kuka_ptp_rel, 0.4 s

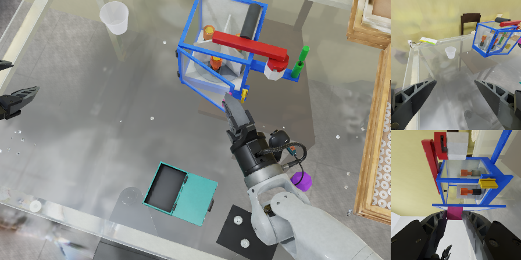R joints -58 -41 7 -101 144 -20 29, 439 -7 127, 77 64 0, 0 0 -100, 30. L joints 107 -70 -138 -113 8 36 -76, 355 404 154, 75 -32 -58, -40 -92 -1, 79. Camera 123 -42 834, 32 10 -94, 30 -95 0

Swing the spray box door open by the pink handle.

R: PTP_REL {A1 -2.22, A2 -2.09, A3 -2.15, A4 -3.96, A5 -2.98, A6 -6.63, A7 -1.26}
R: GRIP(27.0)
